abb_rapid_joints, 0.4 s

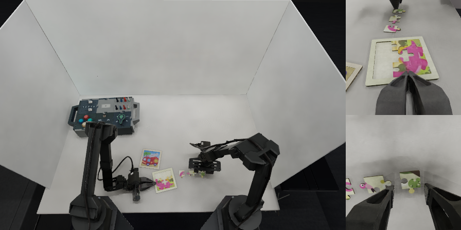R joints 28 16 53 -1 22 36, 211 -174 30, -1 0 -100, -11 -99 0, 38. L joints -9 57 62 66 -79 26, 161 71 13, 12 -92 -36, -99 -13 0, 0. Camera -109 -4 1018, 56 -2 -83, -2 -100 2
T_ROB_R: MoveAbsJ [27.5,15.9,52.7,-1.3,21.9,36.0], vmax, fine, tool0;
T_ROB_R: g_MoveTo 37.9;
T_ROB_L: MoveAbsJ [-9.4,56.9,61.9,65.9,-79.4,26.5], vmax, fine, tool0;
T_ROB_L: g_MoveTo 0.0;

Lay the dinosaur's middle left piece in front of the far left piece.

T_ROB_R: MoveAbsJ [39.2,16.7,48.2,-1.1,25.1,64.3], vmax, fine, tool0;
T_ROB_R: g_MoveTo 17.6;
T_ROB_L: MoveAbsJ [-10.3,58.3,61.0,63.5,-77.3,26.4], vmax, fine, tool0;
